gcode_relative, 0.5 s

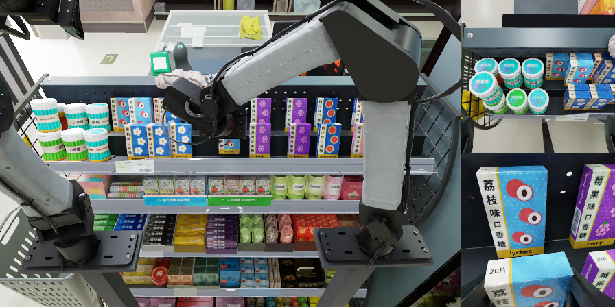R 286 -5 90, 74 -18 -65, -15 -98 10, 52. L 275 323 325, 50 0 -87, -1 -100 -1, 98. Camera -279 4 551, 71 -2 -70, -2 -100 0

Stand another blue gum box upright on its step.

T1 G91 G1 X-1.5 Y-0.1 Z-7.7 A0.0 B-0.6 C0.2 S45.5
